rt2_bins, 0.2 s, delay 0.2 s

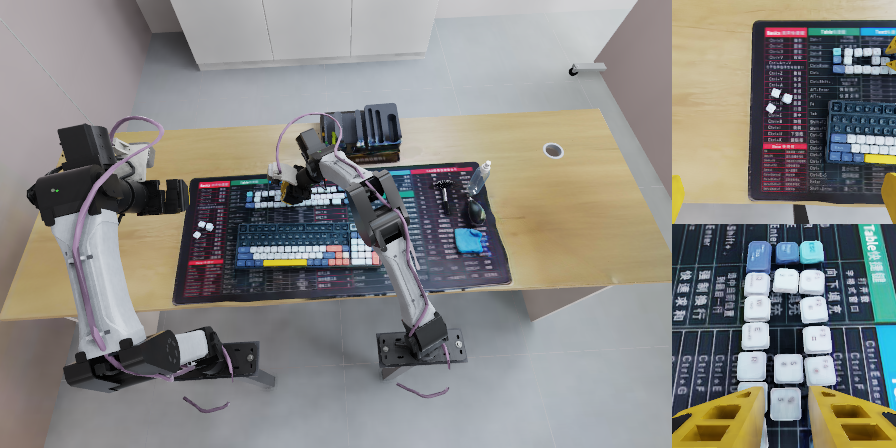R 448 82 28, 0 70 -71, 100 0 0, 22. L 272 298 321, 49 3 -87, 2 -100 -2, 94. Camera -123 -48 936, 45 -1 -89, -6 -100 -1

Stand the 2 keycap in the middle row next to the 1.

0 126 105 129 125 127 112 186 128 128 128 128 128 128 0
